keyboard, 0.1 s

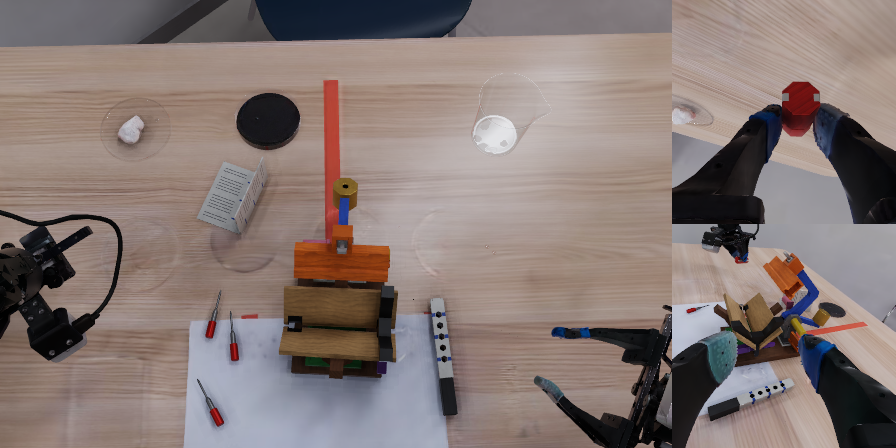R 194 628 96, -91 5 42, 41 -16 90, 40. L -333 758 221, -10 91 40, -84 13 -52, 19. Camera 814, 0 94 33, 100 0 0

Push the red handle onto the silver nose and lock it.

R> x1 L> d7 r7 s1 k1 l4 x12
